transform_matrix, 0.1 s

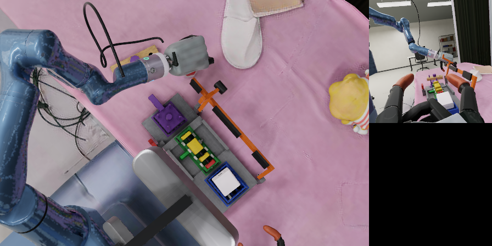R 284 -171 208, 18 97 15, 97 -16 -17, 60, tips 29 92 127, 23 142 141, 4 69 73, -14 77 68, -33 79 67. L 470 248 87, 12 23 -97, 87 -50 -1, 59, tips -17 84 129, -3 135 152, 7 71 81, 25 77 72, 45 80 77. Camera 223 -9 1374, 10 11 -99, 74 -67 0
right matrix: 0.138 0.973 0.185 0.284 -0.178 -0.159 0.971 -0.171 0.974 -0.167 0.151 0.208; gripper: 0.060; thumb: 0.029 0.092 0.127; index: 0.023 0.142 0.141; middle: 0.004 0.069 0.073; ring: -0.014 0.077 0.068; little: -0.033 0.079 0.067
left matrix: 0.480 0.869 0.122 0.470 0.838 -0.495 0.229 0.248 0.259 -0.007 -0.966 0.087; gripper: 0.059; thumb: -0.017 0.084 0.129; index: -0.003 0.135 0.152; middle: 0.007 0.071 0.081; ring: 0.025 0.077 0.072; little: 0.045 0.080 0.077

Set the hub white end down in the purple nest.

right matrix: 0.138 0.973 0.185 0.284 -0.179 -0.159 0.971 -0.171 0.974 -0.167 0.152 0.208; gripper: 0.066; index: 0.023 0.141 0.141; ring: -0.014 0.077 0.067
left matrix: 0.465 0.876 0.128 0.469 0.845 -0.483 0.232 0.248 0.265 0.000 -0.964 0.080; gripper: 0.058; index: -0.003 0.134 0.152
